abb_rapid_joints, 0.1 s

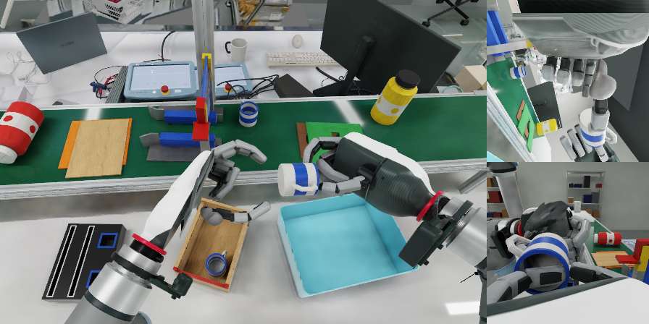R joints 32 -97 125 -12 -295 -208, 441 -127 424, -1 100 0, 100 1 1, 3, tips -25 110 199, -22 129 203, -33 93 138, -54 91 136, -77 93 132. L joints -6 -117 -111 -185 320 -120, 415 -43 418, 3 -100 0, 96 3 26, 66, tips 5 85 205, 6 172 204, 21 107 130, 41 110 127, 63 116 119. Camera 182 11 825, 56 -6 -83, -4 -100 5
T_ROB_R: MoveAbsJ [31.6,-96.7,125.0,-11.8,-295.4,-208.0], vmax, fine, tool0;
T_ROB_R: g_MoveTo 3.3;
T_ROB_R: Set_thumb [-24.7,109.9,199.1];
T_ROB_R: Set_index [-22.2,129.3,203.2];
T_ROB_R: Set_middle [-33.3,93.0,137.9];
T_ROB_R: Set_ring [-54.1,90.8,136.2];
T_ROB_R: Set_little [-76.9,93.2,131.8];
T_ROB_L: MoveAbsJ [-5.6,-117.1,-110.7,-185.2,319.5,-119.5], vmax, fine, tool0;
T_ROB_L: g_MoveTo 66.5;
T_ROB_L: Set_thumb [5.0,85.3,204.5];
T_ROB_L: Set_index [5.8,172.2,204.1];
T_ROB_L: Set_middle [20.7,106.6,130.3];
T_ROB_L: Set_ring [41.3,109.5,126.6];
T_ROB_L: Set_little [62.6,115.6,118.9];

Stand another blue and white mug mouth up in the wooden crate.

T_ROB_R: g_MoveTo 0.0;
T_ROB_R: Set_thumb [-24.8,109.4,199.5];
T_ROB_R: Set_index [-22.2,129.4,203.3];
T_ROB_R: Set_ring [-54.1,90.8,136.3];
T_ROB_L: MoveAbsJ [-5.7,-116.5,-111.2,-185.4,319.5,-119.7], vmax, fine, tool0;
T_ROB_L: g_MoveTo 75.4;
T_ROB_L: Set_thumb [5.0,85.6,204.5];
T_ROB_L: Set_index [5.9,172.0,204.1];
T_ROB_L: Set_middle [20.7,106.6,130.2];
